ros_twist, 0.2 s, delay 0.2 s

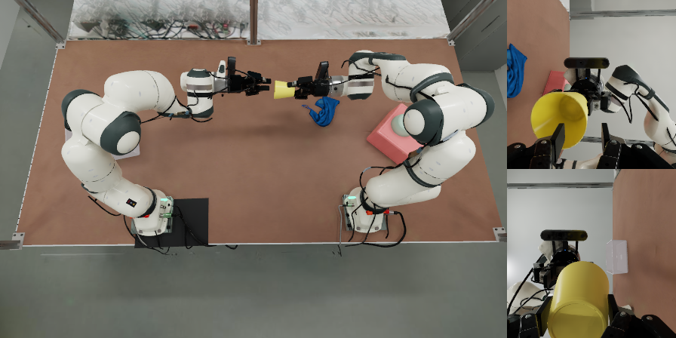R 461 -134 288, -1 100 -4, 0 -4 -100, 63. L 459 -44 325, 2 -100 -9, 2 -9 100, 44. Camera -165 30 1238, 27 -1 -96, -1 -100 0

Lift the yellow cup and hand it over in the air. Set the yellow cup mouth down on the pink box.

right_twist: {linear: {x: -0.024, y: -0.123, z: 0.005}, angular: {x: -0.23, y: 0.11, z: -0.09}}
right_gripper: {position: 0.023}
left_twist: {linear: {x: -0.001, y: 0.142, z: -0.014}, angular: {x: 0.22, y: -0.19, z: -0.21}}
left_gripper: {position: 0.044}
